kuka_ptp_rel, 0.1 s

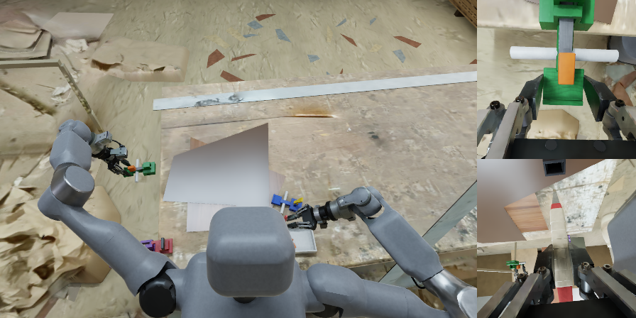R joints 3 -14 -33 128 -121 11 68, 250 -164 203, -1 78 -63, -100 -4 -2, 20. L joints 112 45 -37 -52 -75 -21 77, 518 500 132, 6 -36 -93, -98 -18 0, 46. Camera -113 31 1141, 57 -2 -82, 0 -100 2

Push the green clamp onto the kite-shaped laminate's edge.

R: PTP_REL {A1 -0.08, A2 -0.06, A3 -0.11, A4 0.01, A5 -0.02, A6 -0.07, A7 -0.03}
R: GRIP(0.0)
L: GRIP(0.0)
